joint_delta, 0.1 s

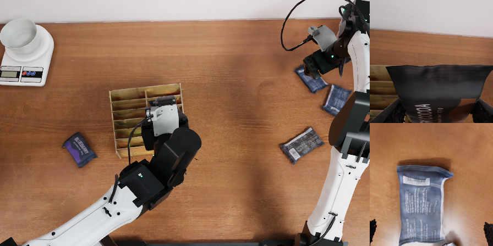R joints -14 142 131 -66 -6 -41, 524 -363 72, 24 4 -97, 45 -89 8, 87. L joints -46 70 42 -4 -47 -27, 319 90 218, 93 9 -36, 11 -99 3, 50. Camera 15 35 901, 37 1 -93, -1 -100 -2

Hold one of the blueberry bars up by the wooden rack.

R502503500501502498500 L503525468531499511490
